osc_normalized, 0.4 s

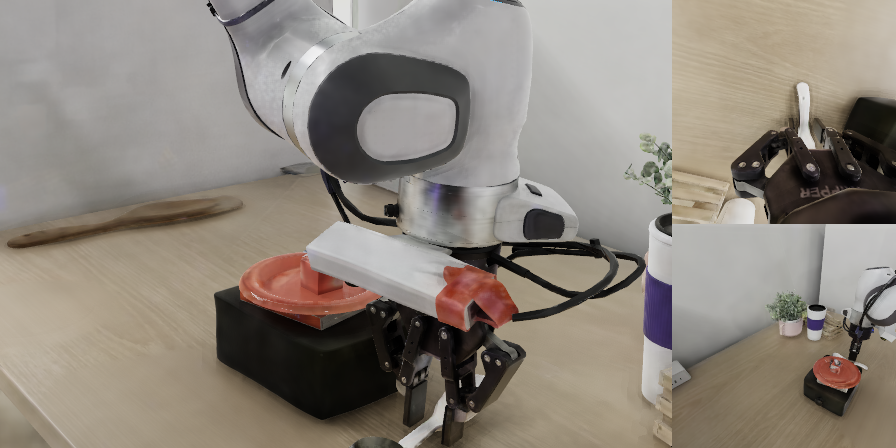R 603 -36 19, -2 7 -100, -18 98 7, 35. Camera 103 -537 426, 59 74 -32, 78 -62 0

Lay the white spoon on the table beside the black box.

[-0.003, 0.001, -0.002, 0.004, 0.003, -0.003, 0.21]
